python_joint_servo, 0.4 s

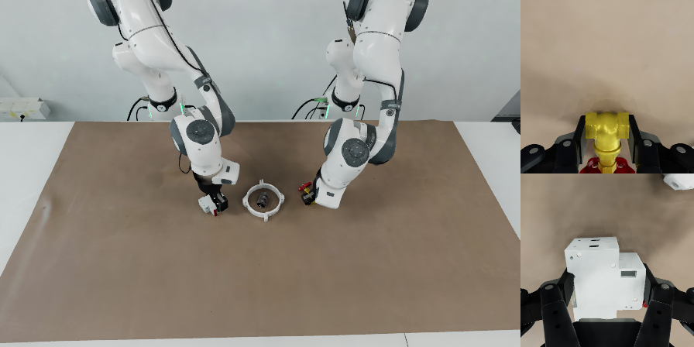R joints 13 18 12 -117 -6 136 -96, 538 -150 18, 0 0 -100, 81 59 0, 66. L joints -13 20 -10 -111 -7 123 -43, 533 185 19, -19 -11 -98, 46 -89 1, 39. Camera 1036 -32 885, -58 4 -82, 3 100 2
right.servo_j([0.228, 0.316, 0.216, -2.040, -0.107, 2.377, -1.676])
right.gripper.move(0.066)
left.servo_j([-0.233, 0.346, -0.176, -1.942, -0.129, 2.145, -0.746])
left.gripper.move(0.039)

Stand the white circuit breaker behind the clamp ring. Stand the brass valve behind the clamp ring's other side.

right.servo_j([0.219, 0.316, 0.224, -2.041, -0.109, 2.378, -1.676])
right.gripper.move(0.026)
left.servo_j([-0.246, 0.353, -0.168, -1.938, -0.132, 2.147, -0.762])
left.gripper.move(0.000)
